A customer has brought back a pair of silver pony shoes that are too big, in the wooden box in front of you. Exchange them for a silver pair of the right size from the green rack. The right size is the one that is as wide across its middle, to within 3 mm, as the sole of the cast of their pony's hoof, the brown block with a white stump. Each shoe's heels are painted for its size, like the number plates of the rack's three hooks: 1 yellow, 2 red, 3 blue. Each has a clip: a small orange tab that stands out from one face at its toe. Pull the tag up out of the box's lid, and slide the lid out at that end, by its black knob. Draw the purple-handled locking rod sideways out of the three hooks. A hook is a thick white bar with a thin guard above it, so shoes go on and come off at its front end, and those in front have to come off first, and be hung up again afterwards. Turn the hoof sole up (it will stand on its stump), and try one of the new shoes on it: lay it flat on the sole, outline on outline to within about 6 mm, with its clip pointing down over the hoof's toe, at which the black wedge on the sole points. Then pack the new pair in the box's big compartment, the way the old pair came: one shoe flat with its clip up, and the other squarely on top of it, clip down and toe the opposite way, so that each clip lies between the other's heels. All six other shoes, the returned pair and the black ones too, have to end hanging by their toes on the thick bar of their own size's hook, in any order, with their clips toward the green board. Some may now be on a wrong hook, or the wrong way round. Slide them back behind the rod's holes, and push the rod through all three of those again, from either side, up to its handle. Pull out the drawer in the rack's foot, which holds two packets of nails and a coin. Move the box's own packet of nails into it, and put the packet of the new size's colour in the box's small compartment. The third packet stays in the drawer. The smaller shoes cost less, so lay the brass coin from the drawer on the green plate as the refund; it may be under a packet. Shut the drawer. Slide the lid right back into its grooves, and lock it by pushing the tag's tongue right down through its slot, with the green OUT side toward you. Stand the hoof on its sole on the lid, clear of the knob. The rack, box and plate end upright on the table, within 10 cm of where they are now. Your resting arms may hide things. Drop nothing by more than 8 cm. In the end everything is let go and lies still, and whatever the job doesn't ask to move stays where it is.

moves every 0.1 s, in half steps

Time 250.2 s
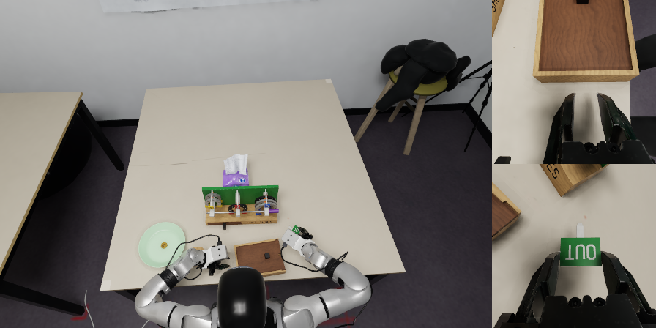C556 R539775355484566573549441564043e569718293 L473779328570571511515500401025e415738289

R478480477510442444490
R478480477510442444490
R478482474508442442490
R478482474508440442490
R478482474508440442490
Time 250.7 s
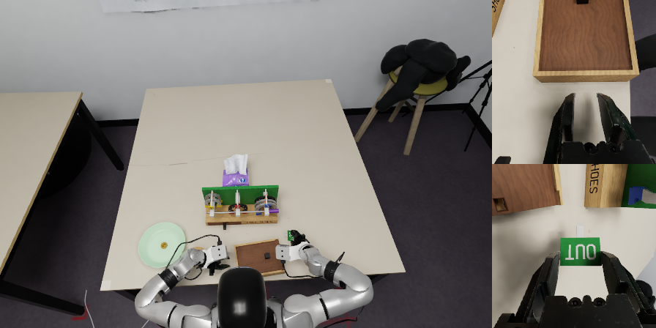C556 R534771349481570568489429570043e569714292 L473779328570571511515500401025e415738289

R478484474508442442490
R477484473508442442490
R477486473510442441490
R477488473510442441490
R475490471510442441490
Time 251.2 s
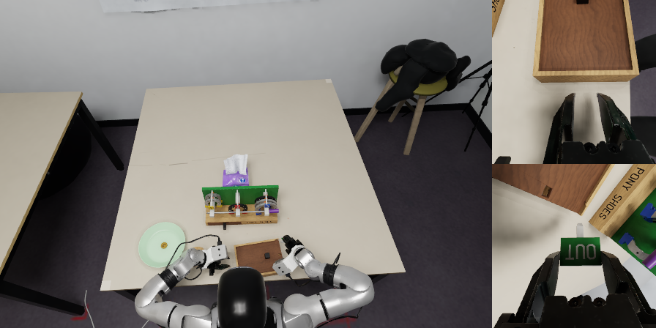C556 R530768344484575564434443549043e569712292 L473779328570571511515500401025e415738289

R477496473510442441490
R475502471508442442490
R478508471508440442490
R479510470510440441490
R482516473510444446490e497522514
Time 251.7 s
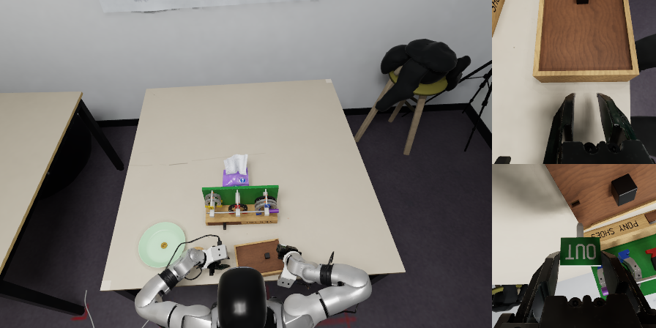C556 R526768338489577563403478511043e568713295 L473779328570571511515500401025e415738289

R482518476508448451490e497524517
R488508487509460463490
R490502493508470473490
R496502493503484486490
R496504493502490493490
